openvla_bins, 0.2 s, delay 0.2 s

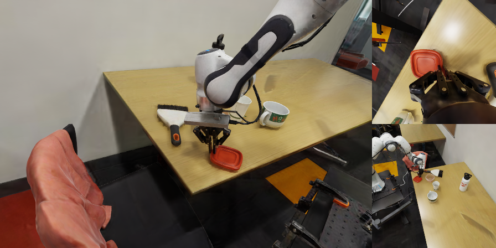R 96 92 838, 9 88 46, -94 -8 34, 11. Camera 544, 16 -82 -55

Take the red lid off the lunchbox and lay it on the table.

128 128 128 128 128 128 1
